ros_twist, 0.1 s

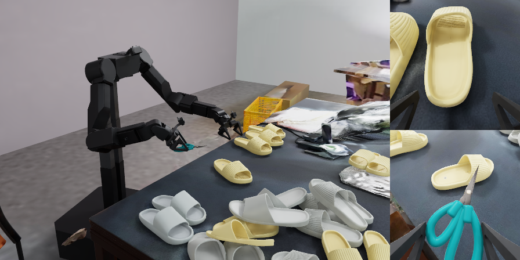R 501 -289 149, 71 37 -60, 46 -89 -1, 72. L 630 181 47, 72 -38 -58, -47 -88 0, 100. Camera 1077 -1726 795, -32 88 -34, 94 34 0

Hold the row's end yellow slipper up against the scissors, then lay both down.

right_twist: {linear: {x: 0.000, y: 0.000, z: 0.000}, angular: {x: 0.00, y: 0.00, z: 0.00}}
right_gripper: {position: 0.050}
left_twist: {linear: {x: 0.006, y: -0.010, z: 0.008}, angular: {x: 0.00, y: 0.00, z: 0.00}}
left_gripper: {position: 0.100}
